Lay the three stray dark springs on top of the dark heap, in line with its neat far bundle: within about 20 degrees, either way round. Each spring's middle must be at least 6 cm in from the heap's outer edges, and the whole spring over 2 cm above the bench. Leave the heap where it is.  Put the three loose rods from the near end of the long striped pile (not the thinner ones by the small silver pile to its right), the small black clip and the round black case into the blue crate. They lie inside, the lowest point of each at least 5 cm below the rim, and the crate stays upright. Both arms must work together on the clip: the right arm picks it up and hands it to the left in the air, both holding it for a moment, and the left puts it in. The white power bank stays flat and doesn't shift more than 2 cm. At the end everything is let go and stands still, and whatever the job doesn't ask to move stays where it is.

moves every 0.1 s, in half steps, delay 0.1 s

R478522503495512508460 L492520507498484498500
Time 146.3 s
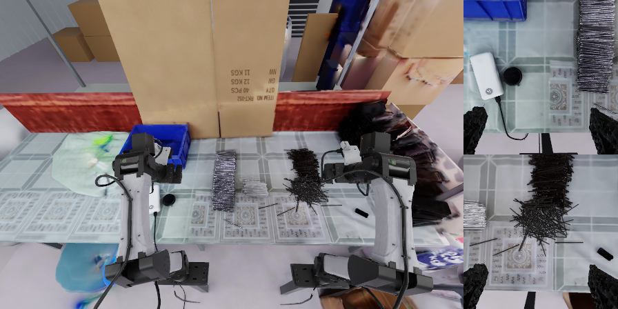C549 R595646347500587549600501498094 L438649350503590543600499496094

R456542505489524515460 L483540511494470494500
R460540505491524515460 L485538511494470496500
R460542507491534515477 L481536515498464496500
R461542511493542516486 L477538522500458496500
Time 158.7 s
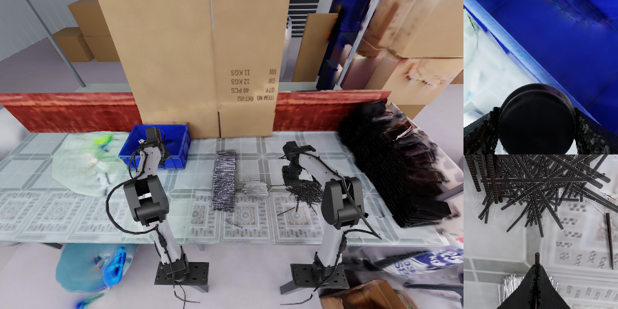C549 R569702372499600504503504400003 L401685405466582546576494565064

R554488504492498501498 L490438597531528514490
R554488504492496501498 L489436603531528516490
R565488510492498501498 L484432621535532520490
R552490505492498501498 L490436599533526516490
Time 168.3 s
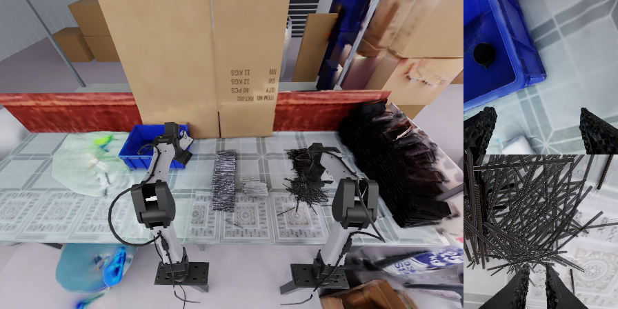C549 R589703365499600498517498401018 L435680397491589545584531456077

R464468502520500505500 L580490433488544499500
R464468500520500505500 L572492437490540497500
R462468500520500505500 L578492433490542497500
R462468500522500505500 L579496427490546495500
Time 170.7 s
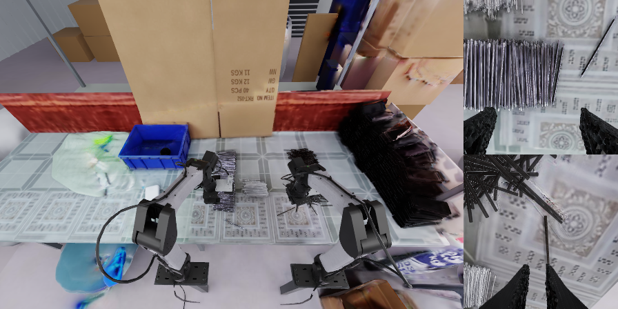C549 R568703347499600504530504405018 L483695350526596504497505400077

R472496508518498505500 L574498429500542472500
R475496510518496505500 L568496435500538474500
R479502509518496505500 L570504433500540472500
R481504515520496505500 L568510437502540470500
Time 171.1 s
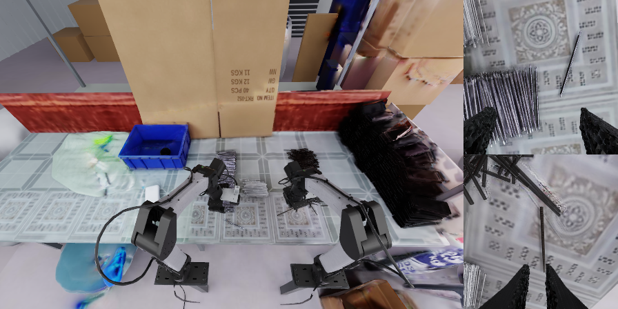C549 R565707345499600503533504406018 L492698341533594496477504403077

R481502517520494505500 L562512442500536472500
R483498519520494505500 L555514452502530476500
R485492523520496505500 L548514465507524480500
R487492523518496505500 L542518467507520482500
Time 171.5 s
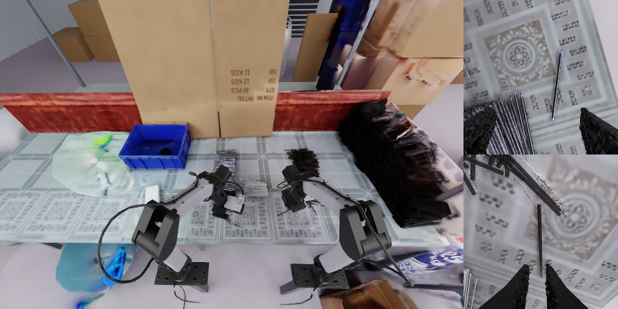C549 R564710344498600504535505406018 L498703336538592492464507407077

R487490523518494505500 L536516470505516484500
R487490521518494505500 L532510476503514486500
R489492519516494505500 L531506478503512486500
R489490517516494503500 L529506478501512488500
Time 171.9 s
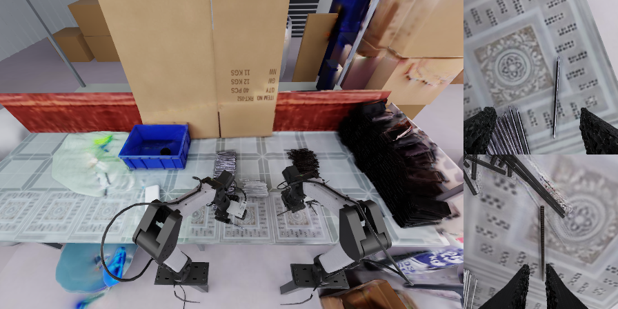C549 R564712344498600506536506407018 L501707334539592493459510409077

R487488519516496503500 L524510474499510488500
R487488519514496503500 L522512472497510490500
R489490519514496503500 L520514473497510490500
R489490517514496503500 L520510473495510490500
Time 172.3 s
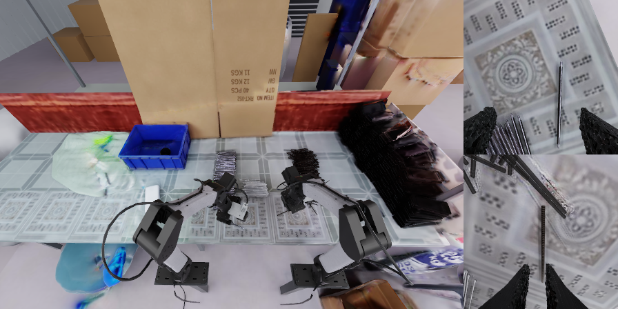C549 R564712345498600506537507407018 L502709333540591494457513411077

R491490517514496503500 L516506475495508492500
R491488517514496503500 L515502477495508492500
R491488517514498503500 L512500475493506492500
R489486517514498503500 L510500475493506492500
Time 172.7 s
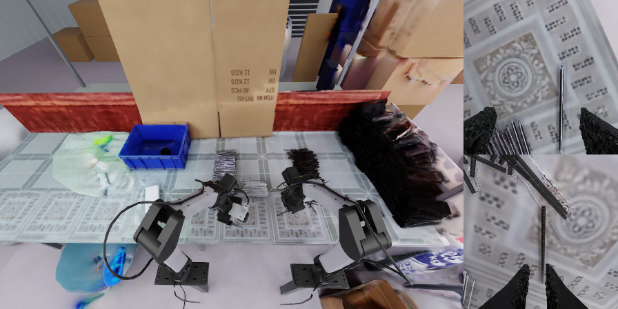C549 R564712345498600506537507407018 L503710334540591494457514411077

R491486517514498503500 L510500473493506492500
R491486517514498503500 L510500473493506492500
R491486517512498503500 L510500473493506492500
R491486517514498503500 L510500475493506492500
R491486517514498503500 L512498475493506492500
R489486517514498503500 L511496477494506494500
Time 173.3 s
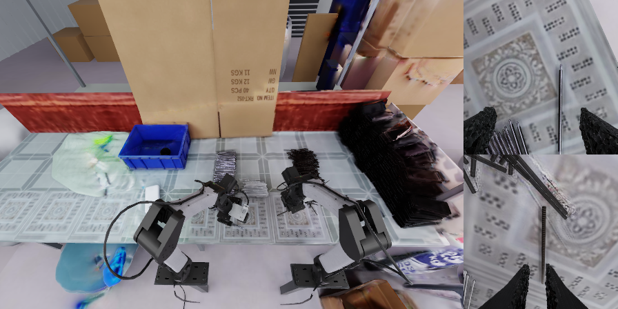C549 R564712345498600507537507408018 L503710333541591494456513411077

R491486517512498503500 L511496481496506494500
R491486517512498503500 L511496481496504494500
R491486517512498503500 L509496481496504494500
R491486517512498503500 L509496483496504494500
R491486517514498503500 L509496483496504494500
R491486517512498503500 L509496483496504494500
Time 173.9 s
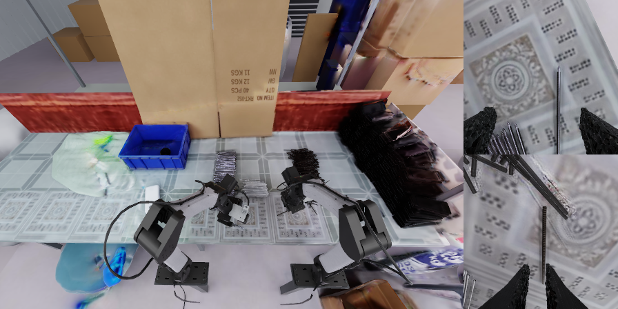C549 R564712345498600507537508408018 L503710332541591493456513411077

R493486512510498503500 L509494483496504494500
R495488508510498503500 L509496483496504494500
R495488508508498503500 L509496483496504494500
R495488508508500501500 L509496483496504494500
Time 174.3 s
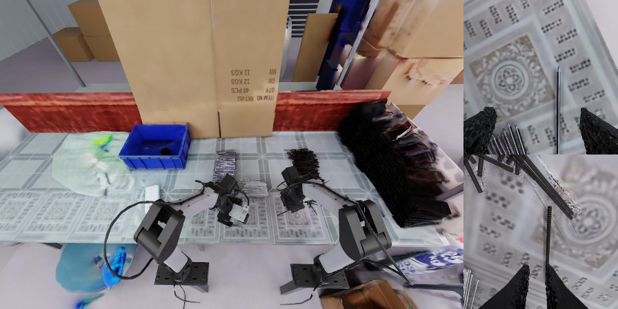C549 R563712346497600509538509408018 L503710332541591493456513411077

R495486508508500501500 L509496483496504494500
R495486508508500501500 L509496483496504494500
R495486508508500501500 L507496486496504494500
R495486508508500501500 L505496490
